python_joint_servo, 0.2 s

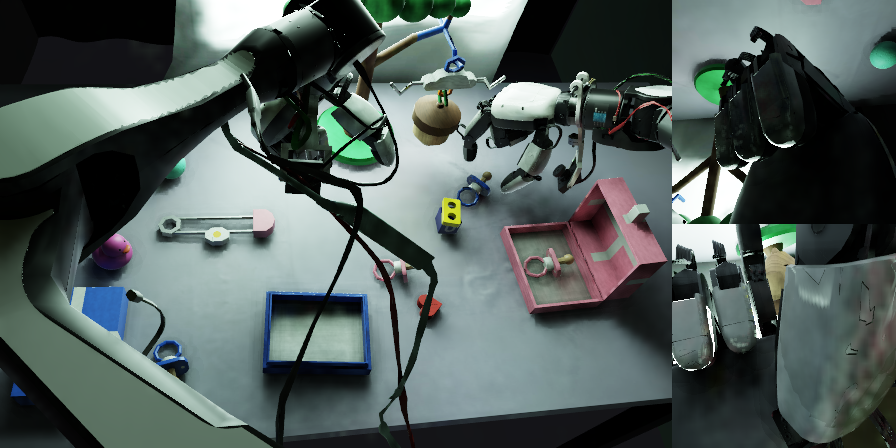R joints -33 -83 118 -75 43 24, 536 -155 35, -30 37 -88, -82 -57 4, 57, tips 12 112 80, 12 29 86, 21 74 13, 40 72 5, 56 71 -7. L joints 4 -76 75 -153 -80 142, 455 88 146, 7 -76 -65, 47 60 -65, 86, tips 20 -125 81, 23 -14 84, 20 -73 15, 36 -72 4, 53 -71 -8. Camera -5 209 702, 54 -14 -83, -9 -99 11
right.servo_j([-0.573, -1.453, 2.055, -1.315, 0.751, 0.415])
right.gripper.move(0.057)
right.move_thumb(0.012, 0.112, 0.080)
right.move_index(0.012, 0.029, 0.086)
right.move_middle(0.021, 0.074, 0.013)
right.move_ring(0.040, 0.072, 0.005)
right.move_little(0.056, 0.071, -0.007)
left.servo_j([0.073, -1.328, 1.307, -2.672, -1.388, 2.486])
left.gripper.move(0.086)
left.move_thumb(0.020, -0.125, 0.081)
left.move_index(0.023, -0.014, 0.084)
left.move_middle(0.020, -0.073, 0.015)
left.move_ring(0.036, -0.072, 0.004)
left.move_little(0.053, -0.071, -0.008)

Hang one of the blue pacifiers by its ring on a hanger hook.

right.servo_j([-0.573, -1.450, 2.054, -1.303, 0.753, 0.411])
right.gripper.move(0.054)
right.move_thumb(0.012, 0.113, 0.080)
left.servo_j([0.067, -1.330, 1.314, -2.674, -1.394, 2.489])
left.gripper.move(0.091)
left.move_index(0.023, -0.015, 0.084)
